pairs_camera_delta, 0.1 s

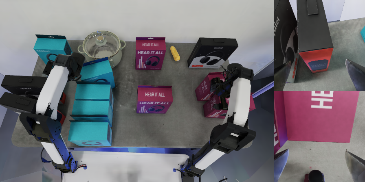R 394 42 840, -4 43 90, -6 90 -43, 87. L -404 -45 793, -76 20 62, 13 -88 46, 87. Camera 945, 4 -44 -90

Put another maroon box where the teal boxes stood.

R: position x=+18 y=+3 z=+1 rotation rx=-0.1 ry=+0.1 rz=+0.2 grip=+1 | L: position x=+0 y=+0 z=+0 rotation rx=+0.0 ry=+0.0 rz=+0.0 grip=+1
